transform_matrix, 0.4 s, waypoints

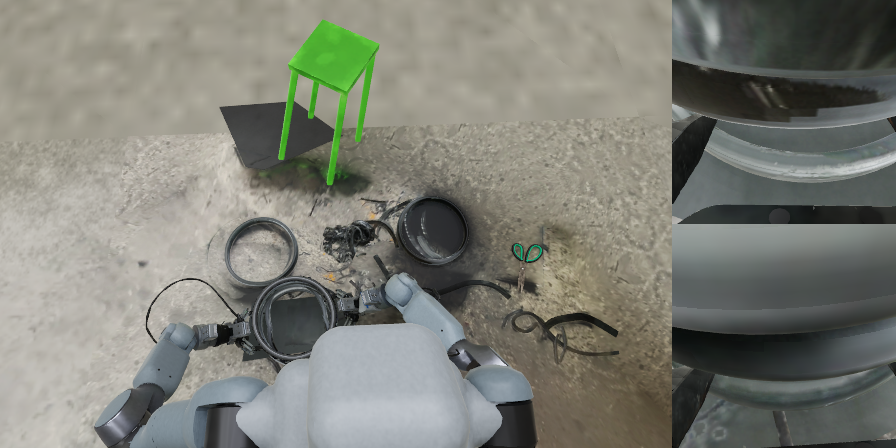R 256 87 41, -15 79 -60, 98 19 0, 101. L 223 283 45, 14 -79 -59, -98 -17 -1, 101. Camera 55 38 1460, 35 0 -94, -4 -100 -2
right matrix: -0.108 0.982 -0.152 0.256 0.587 0.187 0.788 0.087 0.802 -0.004 -0.597 0.041; gripper: 0.101
left matrix: 0.098 -0.985 0.143 0.223 -0.585 -0.174 -0.793 0.283 0.805 -0.006 -0.593 0.045; gripper: 0.101

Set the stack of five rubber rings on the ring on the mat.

right matrix: -0.119 0.981 -0.151 0.250 0.551 0.192 0.812 0.109 0.826 0.014 -0.563 0.053
left matrix: 0.078 -0.987 0.140 0.222 -0.560 -0.159 -0.813 0.271 0.825 -0.015 -0.565 0.049
